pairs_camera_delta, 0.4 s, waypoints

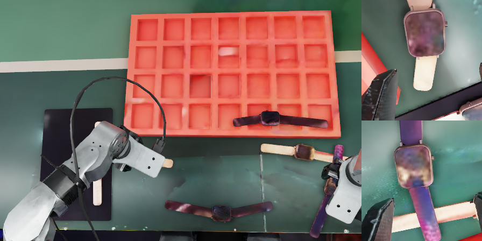R 332 128 729, 6 31 95, -89 -42 20, 50. L -108 80 791, 14 26 96, -45 88 -17, 49. Camera 845, -9 -24 -97

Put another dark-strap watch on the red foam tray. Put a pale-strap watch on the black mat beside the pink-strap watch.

R: position x=+13 y=+21 z=+14 rotation rx=-0.3 ry=-1.7 rz=-5.6 grip=+1 | L: position x=+16 y=+1 z=+10 rotation rx=-1.5 ry=+1.1 rz=-6.4 grip=+1
